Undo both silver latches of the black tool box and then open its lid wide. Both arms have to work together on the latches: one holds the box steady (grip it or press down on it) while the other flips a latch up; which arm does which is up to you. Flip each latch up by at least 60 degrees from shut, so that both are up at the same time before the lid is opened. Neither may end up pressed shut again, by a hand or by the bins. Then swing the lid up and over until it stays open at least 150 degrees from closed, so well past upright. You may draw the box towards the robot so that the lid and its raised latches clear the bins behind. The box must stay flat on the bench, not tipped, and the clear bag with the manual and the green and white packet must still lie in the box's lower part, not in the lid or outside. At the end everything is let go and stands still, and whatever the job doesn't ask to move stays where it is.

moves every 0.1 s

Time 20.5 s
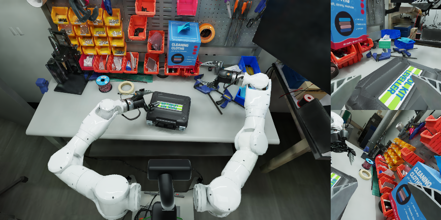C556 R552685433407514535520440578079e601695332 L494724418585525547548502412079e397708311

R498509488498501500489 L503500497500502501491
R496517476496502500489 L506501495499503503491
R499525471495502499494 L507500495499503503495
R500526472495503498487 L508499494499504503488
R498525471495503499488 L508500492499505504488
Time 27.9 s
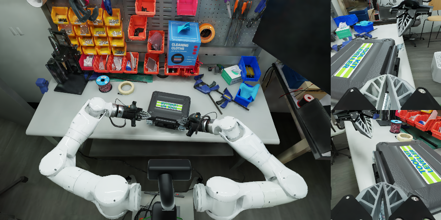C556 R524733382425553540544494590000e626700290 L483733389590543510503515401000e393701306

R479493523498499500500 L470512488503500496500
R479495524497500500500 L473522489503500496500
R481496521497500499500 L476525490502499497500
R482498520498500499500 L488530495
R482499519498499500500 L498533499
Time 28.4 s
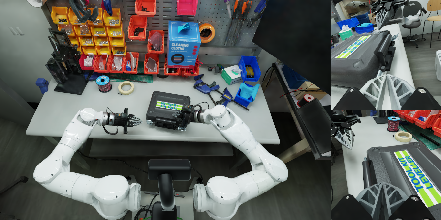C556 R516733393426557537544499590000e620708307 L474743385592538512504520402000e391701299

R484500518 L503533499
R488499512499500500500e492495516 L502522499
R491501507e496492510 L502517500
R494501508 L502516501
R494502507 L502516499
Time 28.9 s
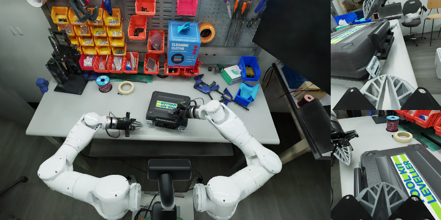C556 R512735398426557536544501590000e616708314 L475754385592538512504520402000e392704301

R495502506 L502513499
R495501505 L502511500
R496501504 L502509500
R497501504e499493504 L501509500
R497501504e500492504 L501509500
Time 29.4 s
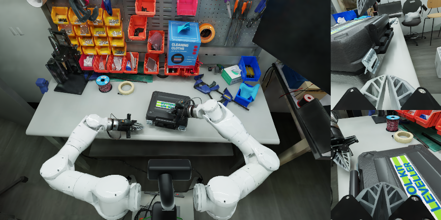C556 R509736400426557536544501590000e614707316 L475758386592538512504520402000e393706302

R498500505 L501509500
R498499503 L501506499
L500503499
hold
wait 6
R499505501 L511505509
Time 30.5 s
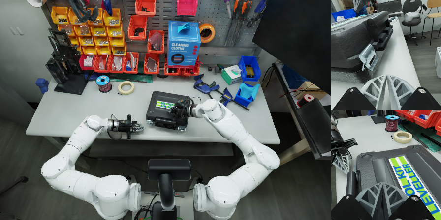C556 R509736401426557536544500590000e614707317 L476761386592538512505519402000e393707303

R499510502 L522509518
R500514501 L525505517
R501513500 L520500514
R501513500 L511495509
R501512500 L505491504
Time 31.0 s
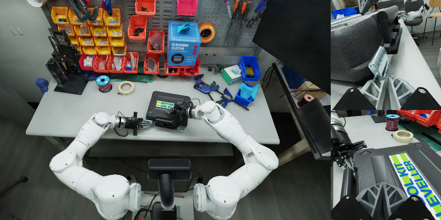C556 R508740402426556536544500590000e613708317 L484763392592538512505519402000e397710309

R502512500 L501489501
R503512499 L500486498
R503512498e501496500 L500484496
R503512498e501495500 L501482496
R504511498498500498500 L502478496
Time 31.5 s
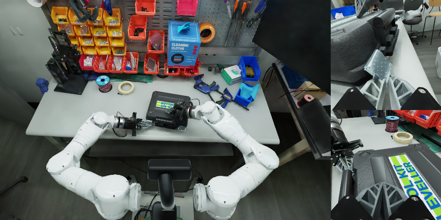C556 R507740402425555537544499590000e614707317 L483760389591540511504518402000e395708307

R504511498498500498500 L503476495502500497500
R504512497498500498500 L501476495
R504512497498500498500 L500477496
R504512497497500498500 L493479490
R504512497497500498500 L488482484
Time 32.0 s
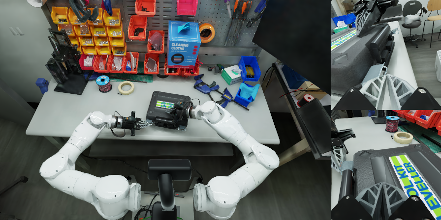C556 R508740402425555537543499590000e613706318 L482751385592537511504519402000e392705302

R504502495498499491514 L485486487
R505493492499498485508 L485491490
R501484490501497483507 L483491493500500500514
R498477491503496483500 L481491495500500500508
R495479491504495483509e488463518 L478490504500499500522
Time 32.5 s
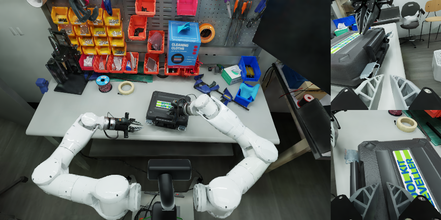C556 R510736398442574534538488592012e610697324 L473746380592537511504519402012e390701296

R494487489504495483507e488450514 L477489510501499500517
R495492487504496482510 L477488513501499500530
R496493488504497483507 L480489512501500500521
R496494493503497489500 L488492509501500500510
R498496494502498490508 L491492508500499499521
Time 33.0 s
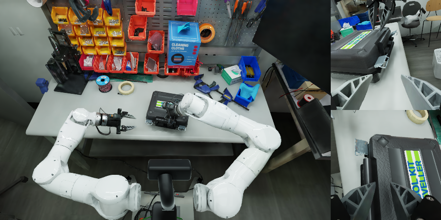C556 R508734393461586534528476593025e603674328 L463743385592538511504519402050e390701298

R498501492501498490507e483463500 L490492507500500499520
R497498493503498490500 L489493507501500500510
R498498494502498492500 L492493506
R498500494501498494506 L494494505501500500515
R499501495501499494506 L495494505500500499515
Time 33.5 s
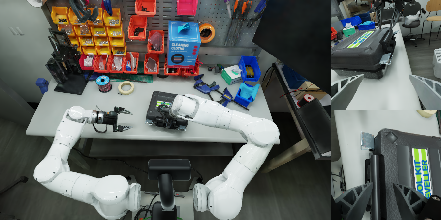C556 R507735390473589535522470593033e595661328 L459741387592538511504519402075e391701299

R499500494501499493500e483476497 L495494504500500499507
R498500494501498493500e482477496 L495495505
R498499495501498494500 L495494505
R499500497500499496500 L497495503
Re493489496 L499496502
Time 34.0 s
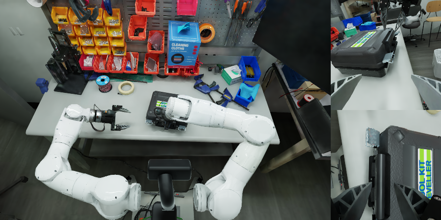C556 R506735387480591535517468593035e589653328 L456740389592538512505519402078e391701301

Re496491496 L501497501
L501497501
L501497501
L501497501
L501498500
